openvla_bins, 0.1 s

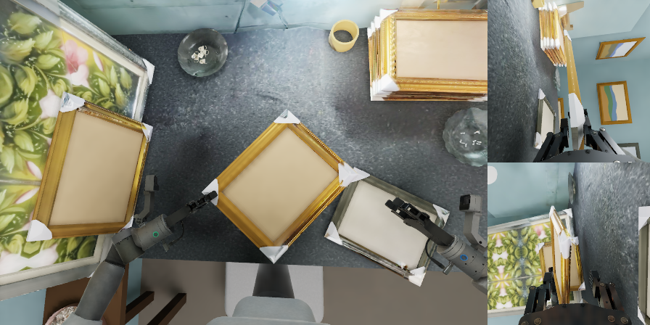R 383 105 673, -73 -62 29, 18 24 95, 50. L -79 85 703, 85 -52 6, -1 -13 -99, 19. Camera 880, -11 -13 -99

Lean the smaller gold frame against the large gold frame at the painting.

131 136 131 129 131 137 175 119 127 121 132 118 125 0
